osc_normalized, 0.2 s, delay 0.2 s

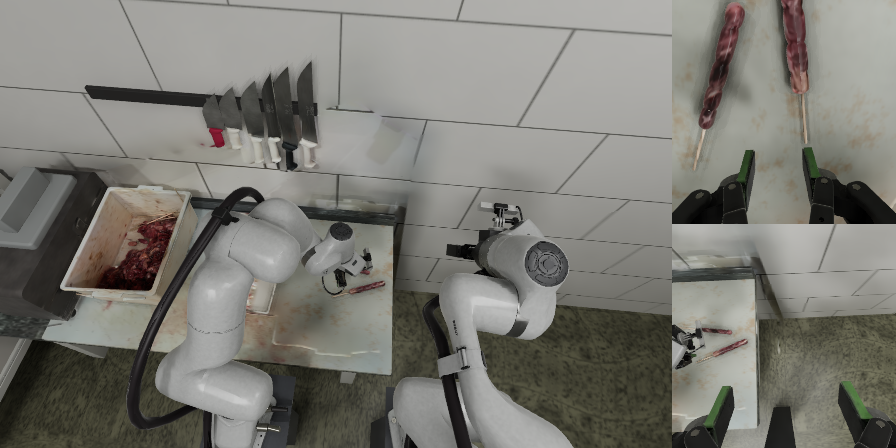R 353 -313 557, 51 0 -86, 0 -100 0, 91. L 443 19 96, -1 0 -100, -96 -27 1, 47. Camera -92 -1 1356, 52 4 -85, 10 -100 2

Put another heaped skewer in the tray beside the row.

[0.000, 0.000, 0.000, 0.000, 0.000, 0.000, -1.00, 0.000, -0.151, -0.015, 0.004, 0.010, 0.034, -0.02]
